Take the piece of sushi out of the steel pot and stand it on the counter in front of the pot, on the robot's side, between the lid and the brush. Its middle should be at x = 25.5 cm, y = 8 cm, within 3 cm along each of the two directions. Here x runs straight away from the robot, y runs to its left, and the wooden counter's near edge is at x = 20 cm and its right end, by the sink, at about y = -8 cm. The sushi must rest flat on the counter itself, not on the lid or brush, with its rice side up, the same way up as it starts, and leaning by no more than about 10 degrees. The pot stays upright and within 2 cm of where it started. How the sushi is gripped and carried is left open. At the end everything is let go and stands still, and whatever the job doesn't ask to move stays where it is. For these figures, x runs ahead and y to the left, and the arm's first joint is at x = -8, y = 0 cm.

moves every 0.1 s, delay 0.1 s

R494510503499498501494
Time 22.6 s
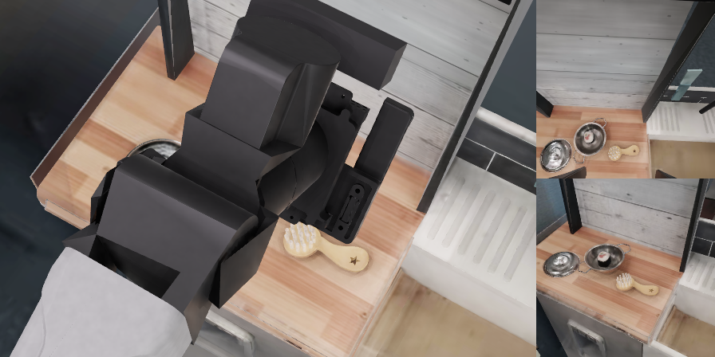C564 R512652331539564566586500449073

R488520506497497501494
R477541511495495503491
R469562511491494504500
R467574511489496505490
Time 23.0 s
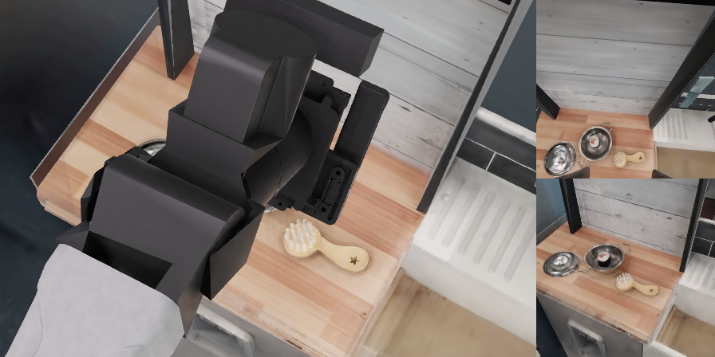C564 R508655335536562570589500454061

R469577512488497506500
R473581513487498506491
R475583513487498506500
R481581516487498505491
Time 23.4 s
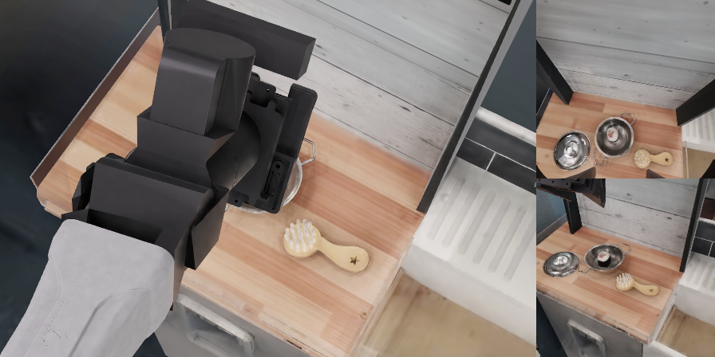C564 R498674343528567569593500462050

R486580517487497505500
R497572517488499504493
R504565515489500503500
R505548511492500503500
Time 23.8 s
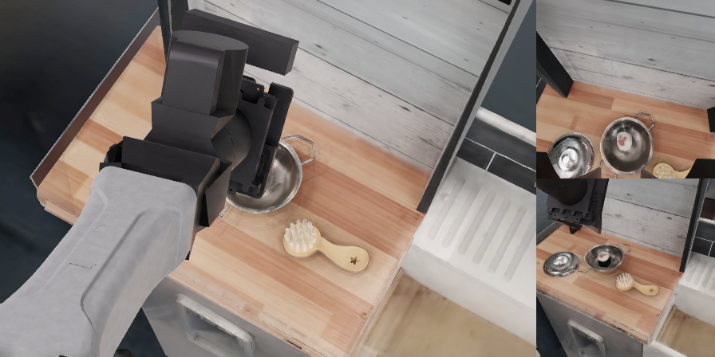C564 R496695353524573564594500466041

R505531511496500502500
R503515508
R503510504
R501510499497500501500
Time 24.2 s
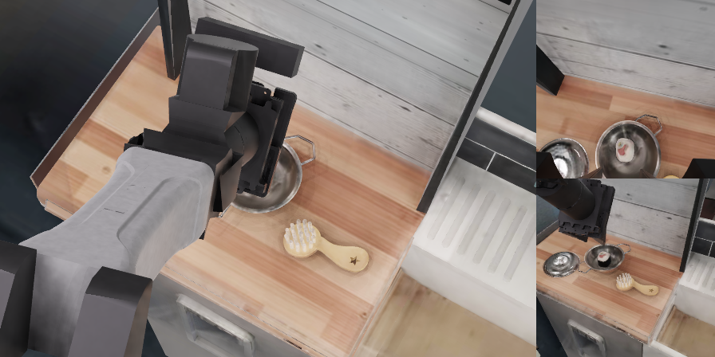C564 R497703356523575562594500466039

R501512498497500501500
R501512498497500501500
R501512497496500501500
R501510497497500501500
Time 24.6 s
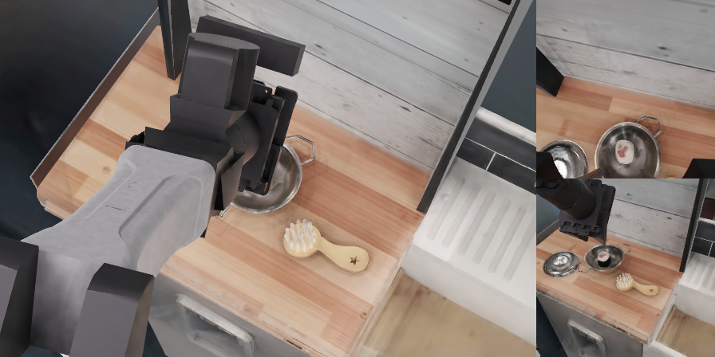C564 R497703357523575562594500465039

R500505498
hold
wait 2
R502503505
R504505511
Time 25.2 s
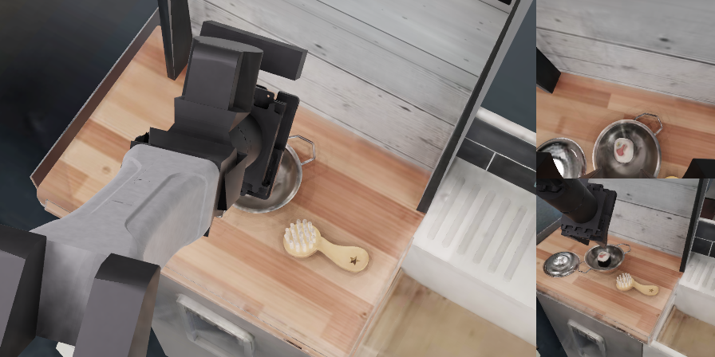C564 R498705356523576561594500465039

R506513514498500500500
R506519513497500501500
R505523509496500501500
R503522506497500501500
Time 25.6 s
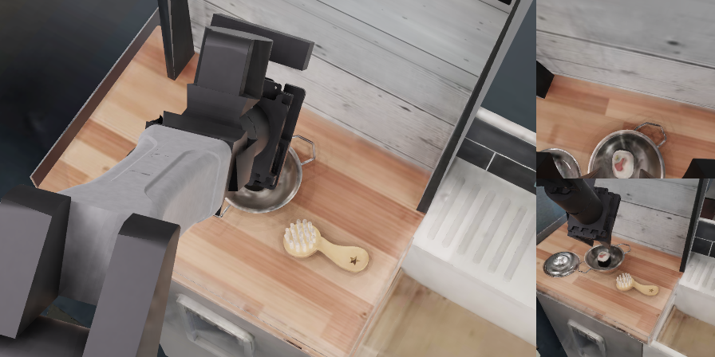C564 R499710360522578558594499466039

R502518504497500501500
R501516503
R501512502498500500500
R500511501498500500500
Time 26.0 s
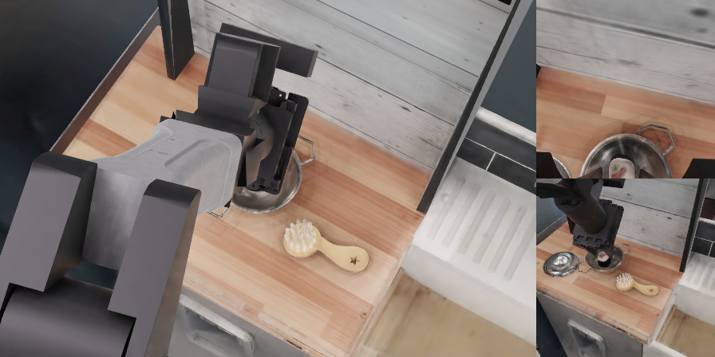C564 R500717361521581555594499466039

R501507501
R501505501499501500500
R500503501
hold
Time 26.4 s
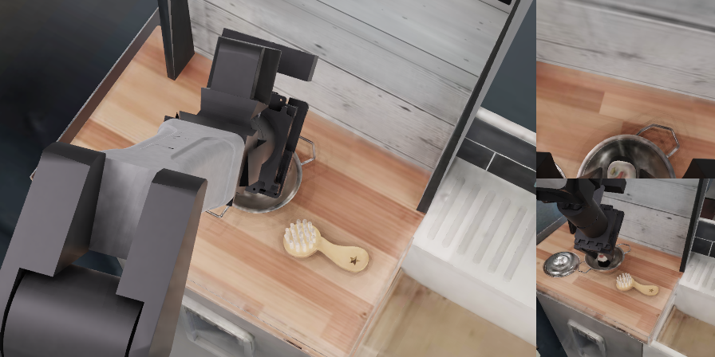C564 R500720361520582553594499466039

R500500500500501500495
R500500500500500500495
R500500501500500500495
R500500501500500500495
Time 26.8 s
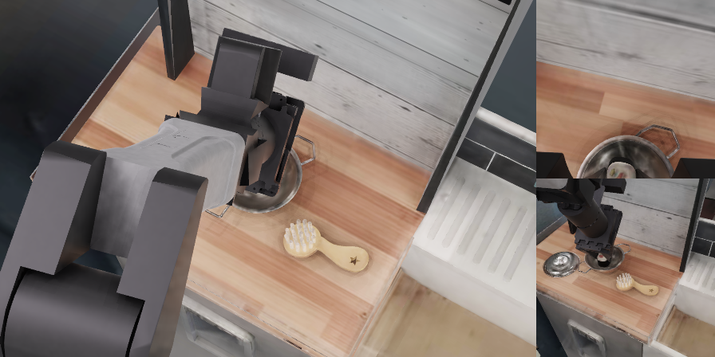C564 R500720361520582553594499466032

R500500500500500500495
R500501500500500500495
R500501499500500500495
R500501499500500500495
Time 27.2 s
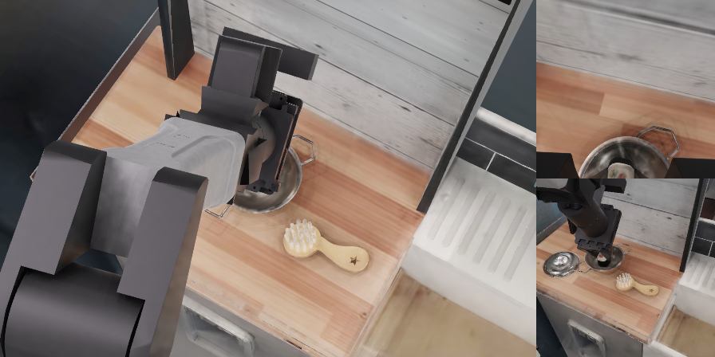C564 R500720361520582553594499466022

R500498500500500500495
R500496501501500500495
R501488502503500499495
R501481503504500499495
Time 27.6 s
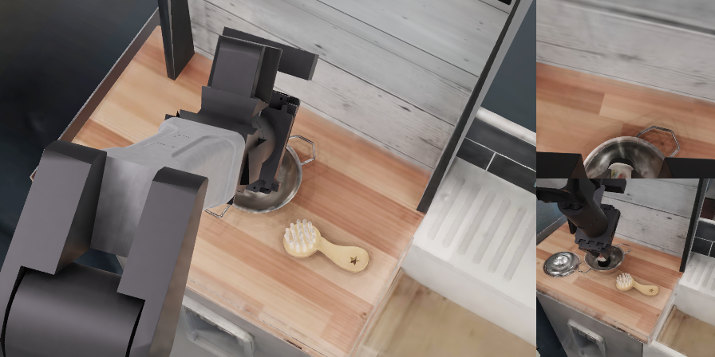C564 R500720361520582553594499466018

R501472501507500498495
R500462500509500497509
R500461497509500498500
R499468494507501498500
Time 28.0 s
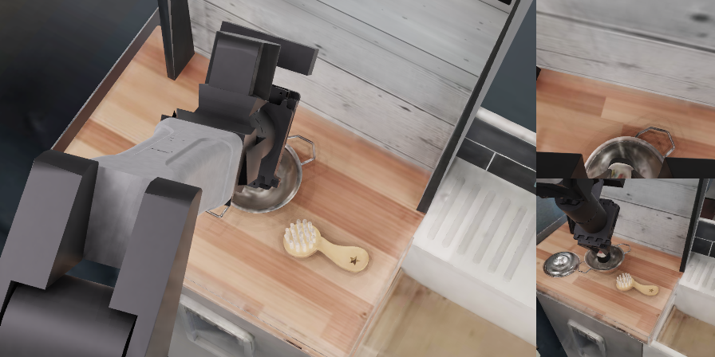C564 R500715362521580557594499466018

R498482492503500499500
R498491491
R498493492
R499493492
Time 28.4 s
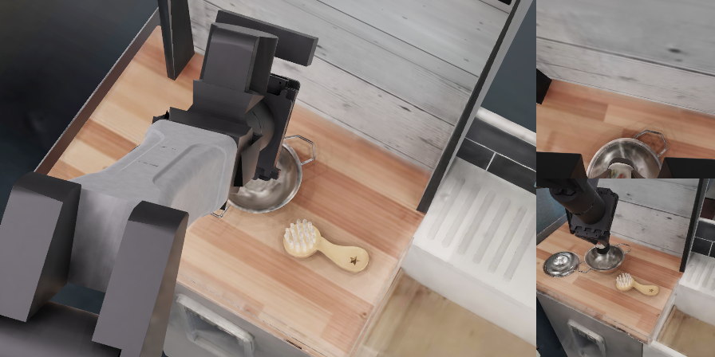C564 R500710362522577560594500466019

R498493492
R499493495
R500494498
R500497499
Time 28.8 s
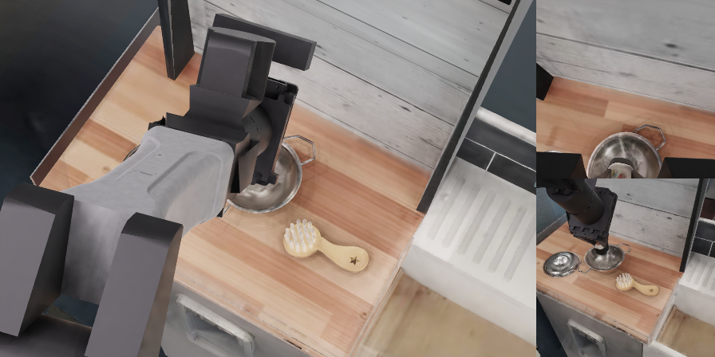C564 R500709361522577560594500466019

hold
R500501499
hold
hold
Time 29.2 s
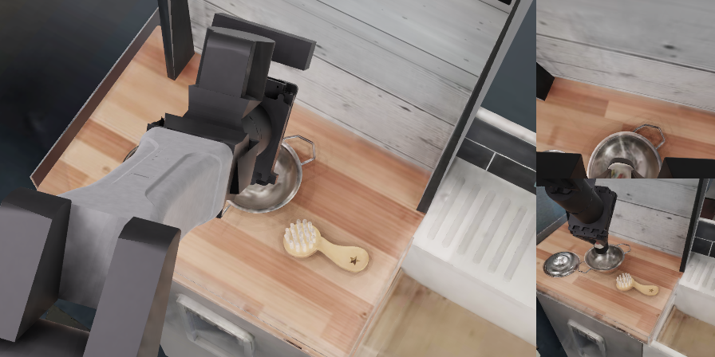C564 R499708360522577560594500466019

hold
R498500492
R496500483498501500500
R494500471498500501500
R493498466498500501500
R493499467498500501500
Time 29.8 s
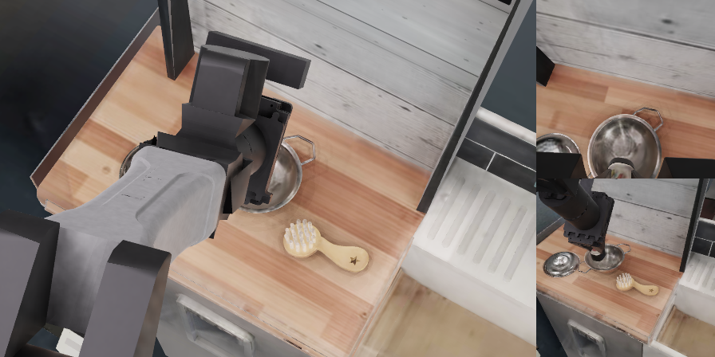C564 R498709353522578558594500466019

R493506470497500501500
R493513473
R494517475497500501500
R497511485
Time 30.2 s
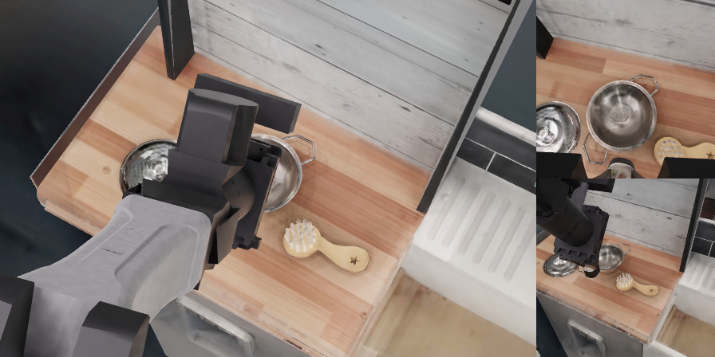C564 R495711342521581555594499465019

R500510496
R501510503501500500500
R500514501
R499518498497499501500
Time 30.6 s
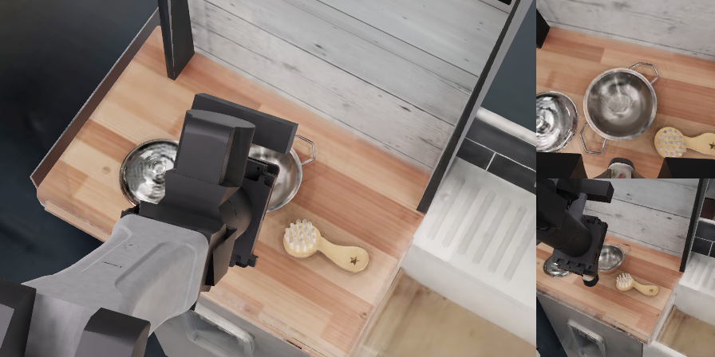C564 R495713340522580556594499465019

R499522496495499501500
R499522496495499501500
R499520497496500501500
R499520497497500501500
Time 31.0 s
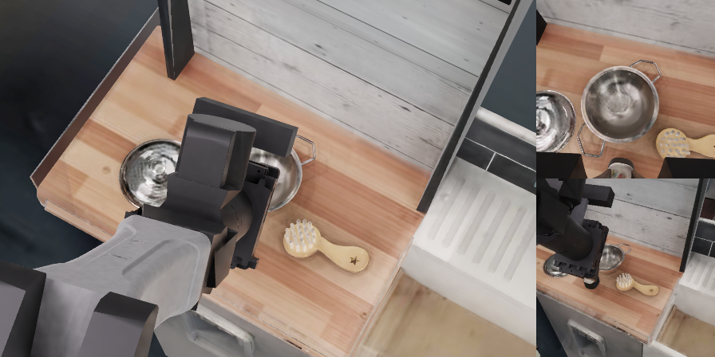C564 R495715340521580556594499465019

R499520496497500501500
R498519495496500501500
R499516495496500501500
R499513497497500501500
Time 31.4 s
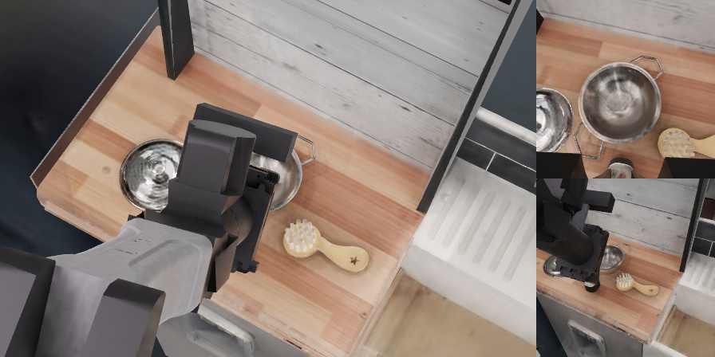C564 R495718340521580555594499465019

R499512497497500501500
R499512497497500501500
R499512497497500501500
R499509497
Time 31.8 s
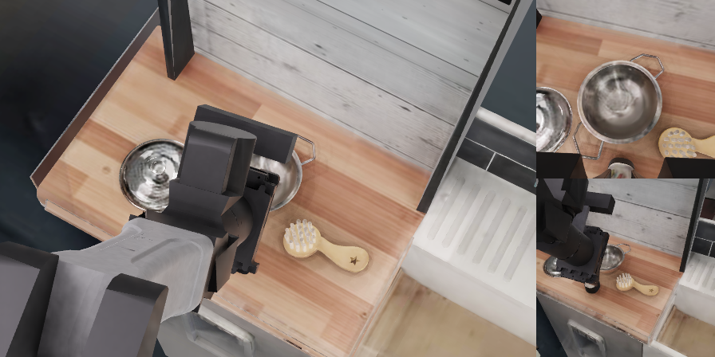C564 R495719340521581555594499465019

R499505499
hold
hold
hold
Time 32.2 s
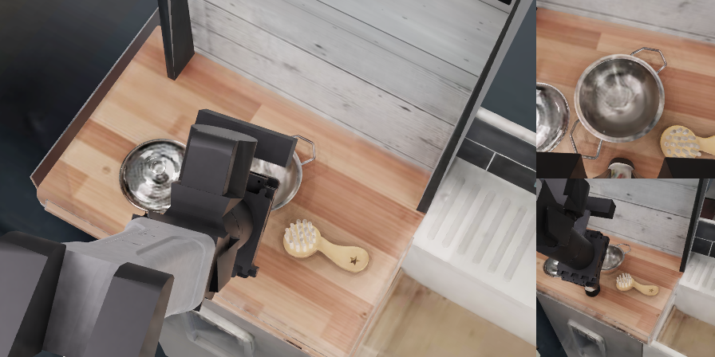C564 R495721340521582554594499465019

hold
R500500500500500500528
R500500500500500500528
R500500500500500500516
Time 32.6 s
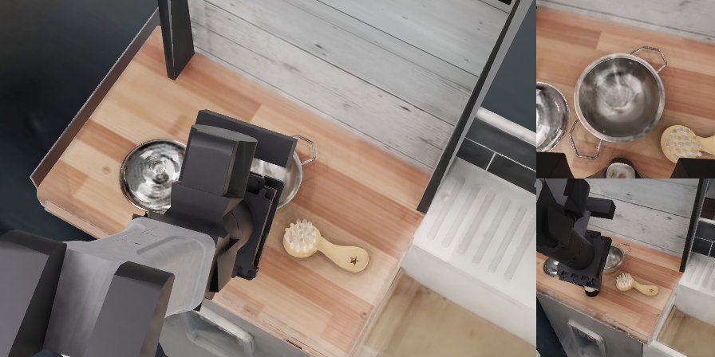C564 R495721339521582553594499465040

hold
hold
hold
hold
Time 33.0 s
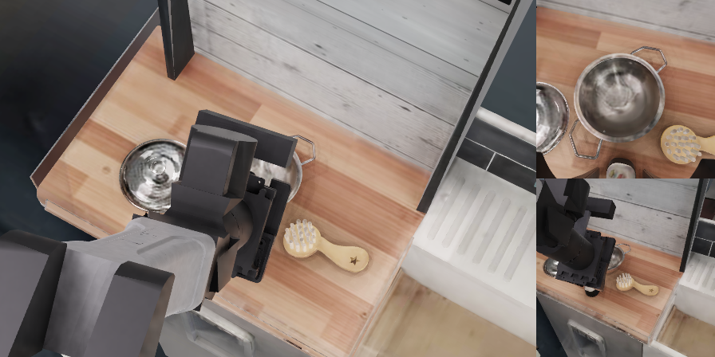C564 R495721339521582553594499465045

hold
R500495501501500500500
R501491502502500499500
R501479503506500498500
R501467504510500497500
R498455496514499496500
R495450488516499496500
R494463486512499497500
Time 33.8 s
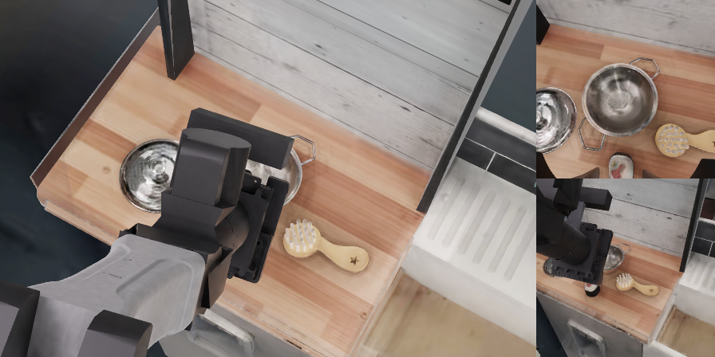C564 R494713338523577560594500465045

R495478490508499498500
R496490492504499499500
R496493491503499499500
R498490496504499499500
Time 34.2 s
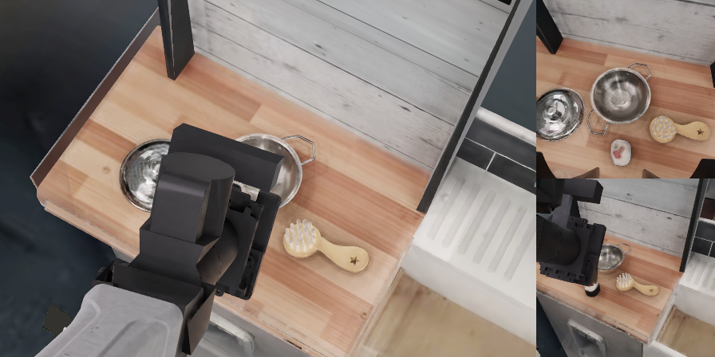C564 R493708334524572565594500465045

R499489500504499499500
R499490502503499499500
R499491502503499499500
R499491502503499499500
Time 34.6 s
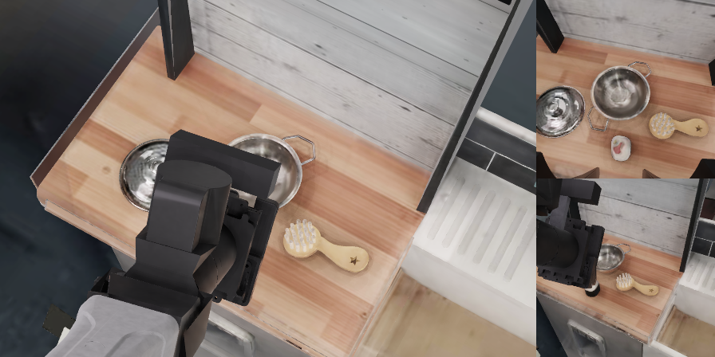C564 R493707333524571566594500465045

R500491502503500499500
R500493501
R500497500
hold
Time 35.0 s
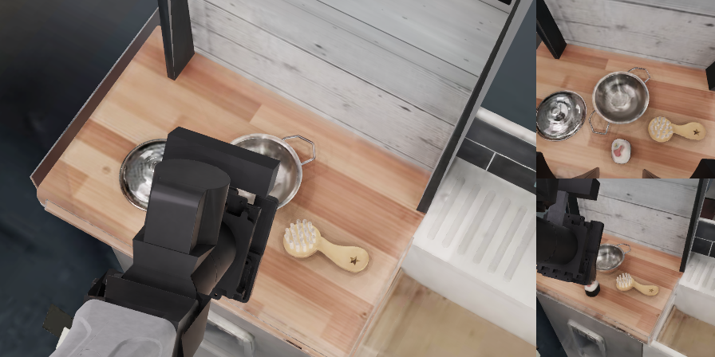C564 R493705333525569568594500465045

hold
hold
hold
hold
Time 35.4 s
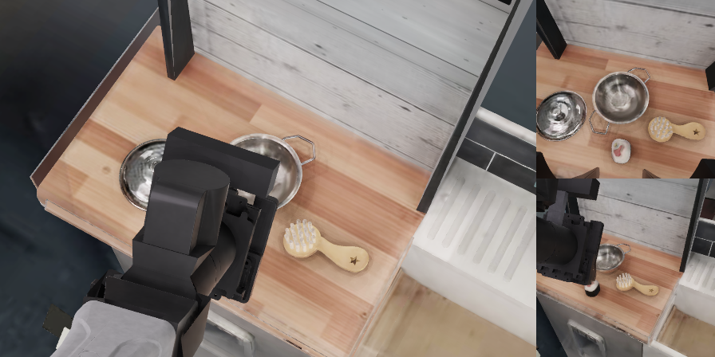C564 R493705333525569568594500465045

hold
hold
hold
hold
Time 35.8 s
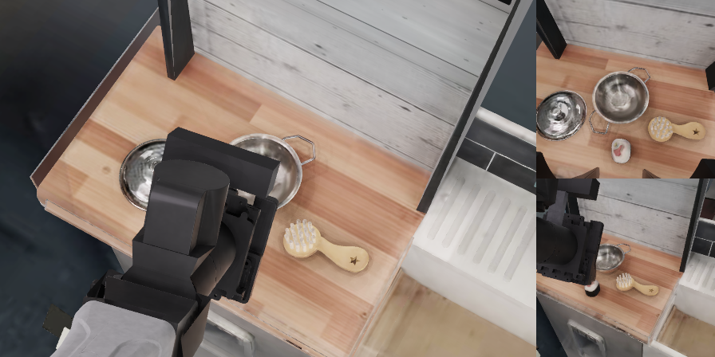C564 R493705333525569568594500465045

hold
hold
hold
hold
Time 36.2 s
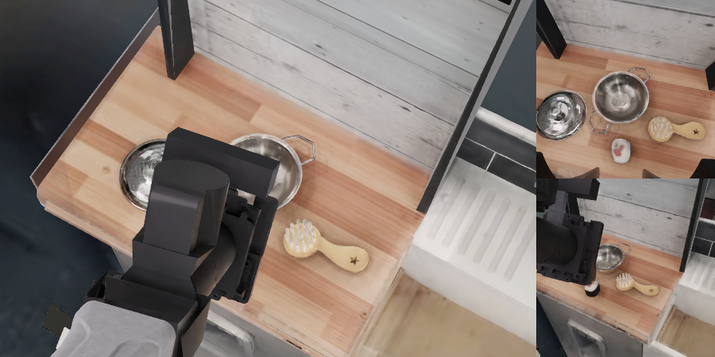C564 R493705333525569568594500465045

done
